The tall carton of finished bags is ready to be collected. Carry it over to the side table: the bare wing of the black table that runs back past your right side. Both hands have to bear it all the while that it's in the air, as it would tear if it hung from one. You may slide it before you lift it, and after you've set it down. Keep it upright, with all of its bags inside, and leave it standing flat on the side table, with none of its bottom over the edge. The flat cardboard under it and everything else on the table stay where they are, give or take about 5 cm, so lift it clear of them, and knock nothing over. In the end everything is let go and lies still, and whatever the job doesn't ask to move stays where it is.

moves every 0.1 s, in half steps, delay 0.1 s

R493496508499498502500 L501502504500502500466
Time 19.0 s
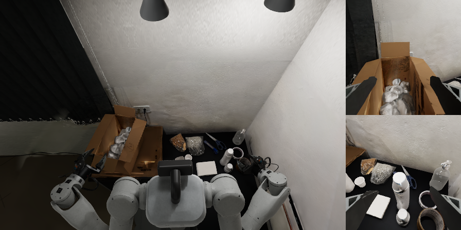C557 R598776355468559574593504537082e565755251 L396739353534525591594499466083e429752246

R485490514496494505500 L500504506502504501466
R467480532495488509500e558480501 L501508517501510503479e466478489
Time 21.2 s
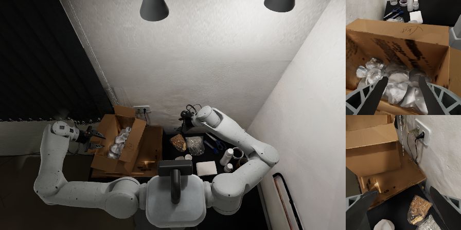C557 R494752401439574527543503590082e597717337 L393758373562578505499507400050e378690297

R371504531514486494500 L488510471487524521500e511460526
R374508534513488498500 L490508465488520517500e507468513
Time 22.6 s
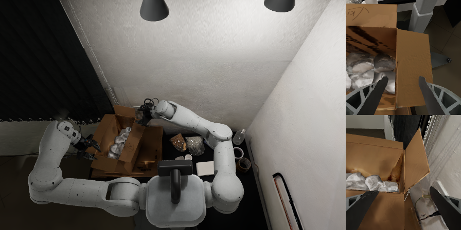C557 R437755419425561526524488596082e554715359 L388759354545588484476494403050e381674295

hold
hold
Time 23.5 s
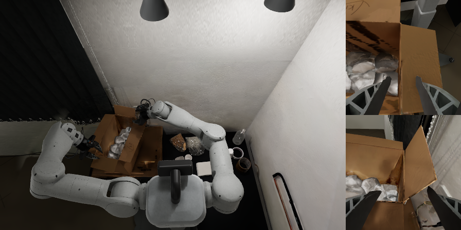C557 R429761422425561525523489597075e543716359 L389767355544588483477494403041e382673300

R461540519498504499500 L504542499
R466538517 L504538499e504502526
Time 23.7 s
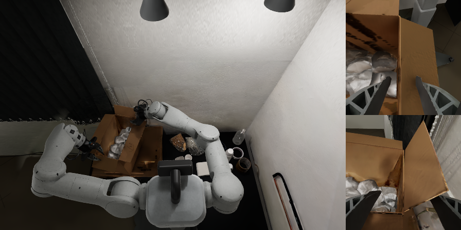C557 R424765424425561526524489596075e536716358 L390771354544588483476493403041e382674301

R475528513 L504528501e507496525
R484520510 L499518496
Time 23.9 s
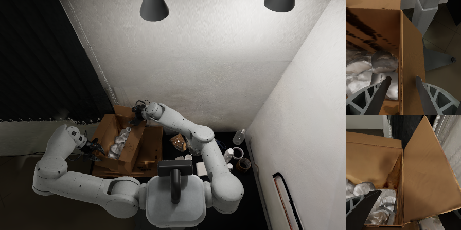C557 R421768425425561526525490596075e531717357 L390774355545588483476494403041e383674303

R496510507 L498508499
R499504502
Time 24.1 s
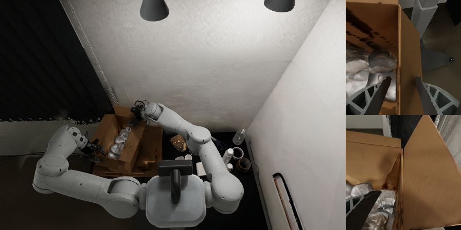C557 R420769426425561526525490596075e528717356 L390776354544588483476493403041e383674304

L499500504
L501500504
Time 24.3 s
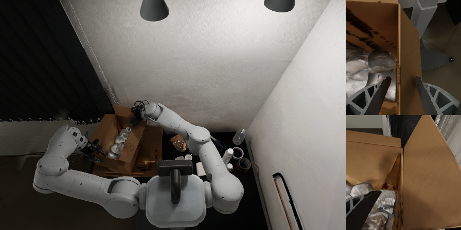C557 R420769426425561526525490596075e528717356 L390776354544588483476493403041e383674304

L501498504
hold
hold
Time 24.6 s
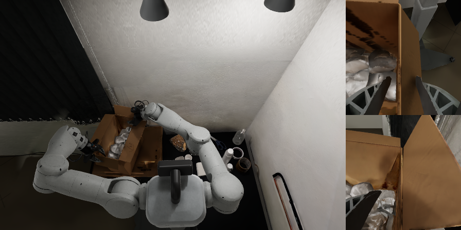C557 R420769426425561526525490596075e528717356 L390776354544588483476493403041e383674304

hold
R500502500500500500494 L499500502500502500494
R501504498500500500494 L499500502500502500494
R501506498500500500488 L501500498497500501488
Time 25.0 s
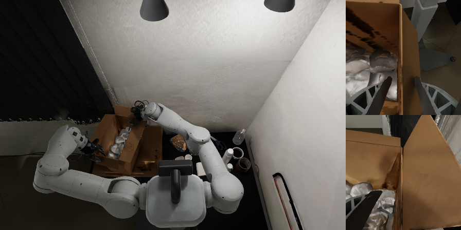C557 R420769426425561526525490596069e528717356 L390776355544588483476494403036e383674304

R501506498500500500488 L501500498498500499488
R500506500500500500488 L501500498500500500488
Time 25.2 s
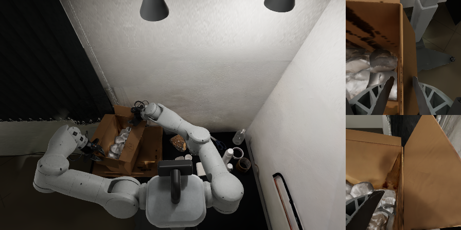C557 R420770426425561526525490596060e528717356 L390775355544588483476493403027e383674304

R500506500500500500488 L499502497500500500488
R500506500500500500488 L500500500500500500488e506492508
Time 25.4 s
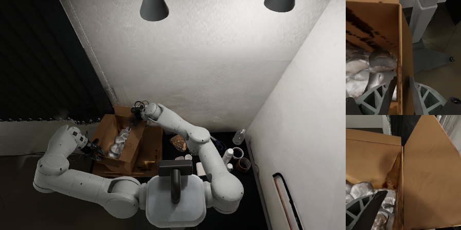C557 R420770426425561526525489596052e528717356 L390775355544588483476493403019e383674305

R501504498500500500488 L500500500500500500489e505492510
R501502498500500500488 L498500499499500502491
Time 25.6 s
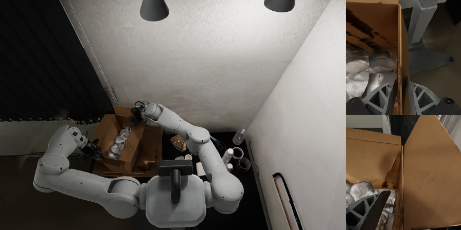C557 R420770426425561526525489596043e528717356 L390775354544588482476493403012e383673305

R501502498500500500488 L499500502500500500493
R500502500500500500488 L500500500500500500495
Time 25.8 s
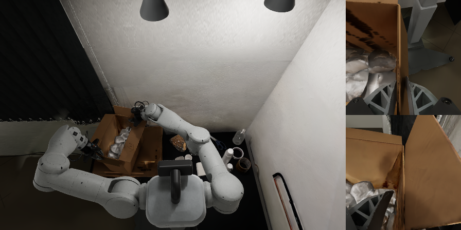C557 R420770426425561526525489596034e528717356 L390776354544588482476493403012e383673305

R500502500498500499488 L500500500500500500495
R500500500498500499488 L500500500500500500504
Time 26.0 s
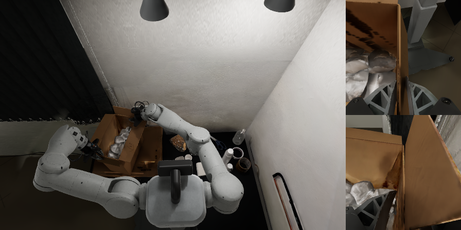C557 R420771426425561526525490596025e528717356 L390775354544588482476493403012e384673305

R500500500500500500488
R500498500500500500488
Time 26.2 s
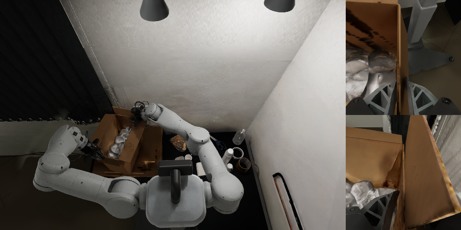C557 R420771426425561526525490596017e528717356 L390775354544588482476493403012e384673305

R500498500500500500491
R500498500500500500493
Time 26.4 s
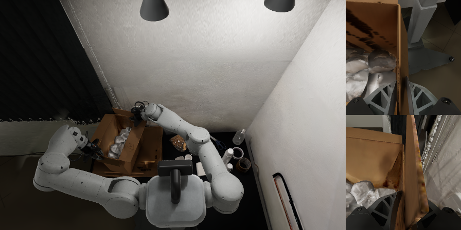C557 R420771426425561526525490596008e528717356 L390775354544588482476493403012e384673305

R498500499500500500495
R498500499500500500495
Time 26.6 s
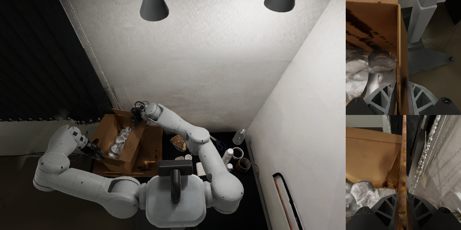C557 R420771426425561526525490596006e528717356 L390775354544588482476493403012e384673305

R498500499500500500495
R498500499500500500495
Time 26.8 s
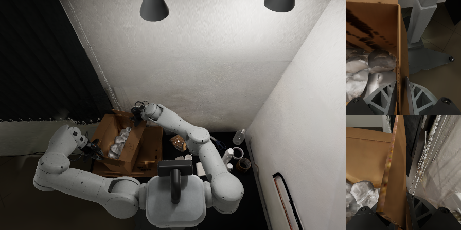C557 R420771426425561526525490596006e528717356 L390775354544588482476493403012e384673305

R498500499500500500504
R501490498 L502490501
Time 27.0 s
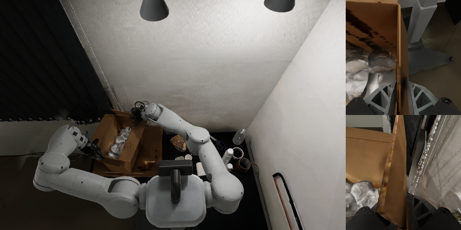C557 R420771426425561526525490596006e528717356 L390775354544588482476493403012e384673305

R501480496 L503480499
R503458497 L505460497
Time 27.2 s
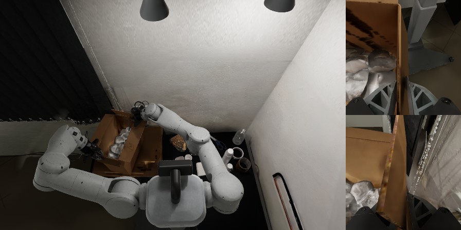C557 R420770425426562526525490596006e529717356 L390774354544588482476492403012e384672305

R505442497 L507444498
R505430497 L509434499
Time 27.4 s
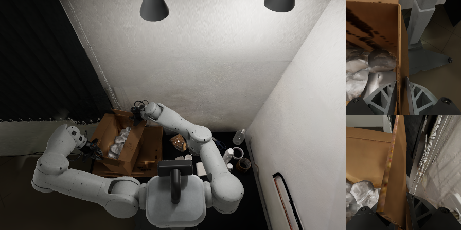C557 R421767425426562525525490596006e530716357 L390771353544588482476492403012e384670304

R506428495 L509432499
R503442497 L506446500
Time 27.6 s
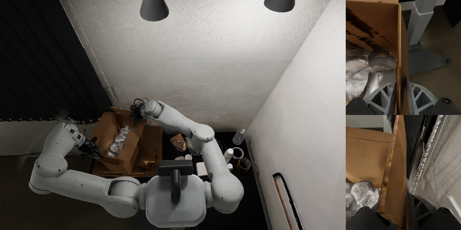C557 R422759424426562525525490596006e534713358 L391763352544588482476492403012e386666301

R503454499 L504458499e520462498
R500476500 L503478499e515474505
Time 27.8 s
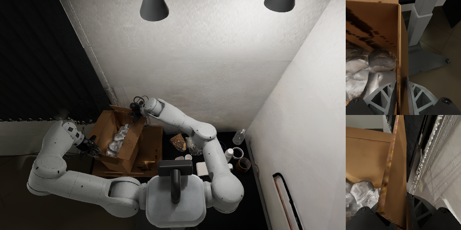C557 R422755423426562525525490596006e535712359 L392759352544588482476492403012e387663301

R497486501e503506499 L501490503
R497494501
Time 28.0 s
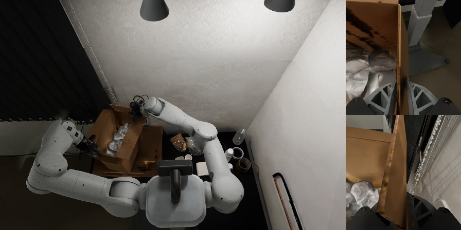C557 R422754424426562526525490596006e535711359 L392758352544588482476493403012e388661301

hold
hold
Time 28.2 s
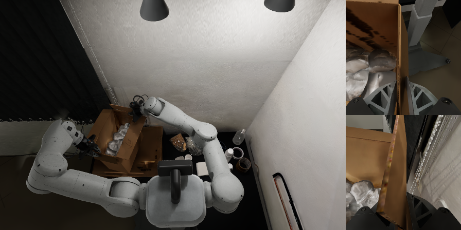C557 R422754424426562526525490596006e535712359 L392758352544588482476493403012e388661301

hold
R506494500 L510496501
R514492502 L516494501
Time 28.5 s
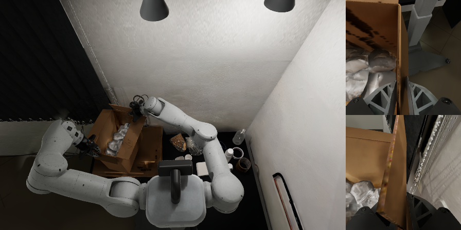C557 R423753424426562526525490596006e536712359 L392758352544588482476492403012e388661301

R534488504 L534488504
R548484507 L548484507
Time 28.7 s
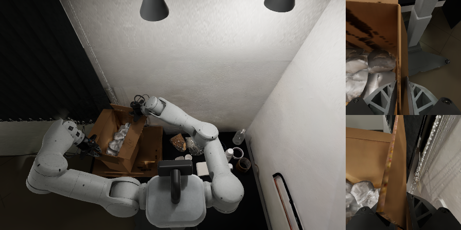C557 R425753424426562526525490596006e539712359 L395757352544588482476492403012e389659301

R567478508 L569478509e527460502
R577474507 L581474508e530458499
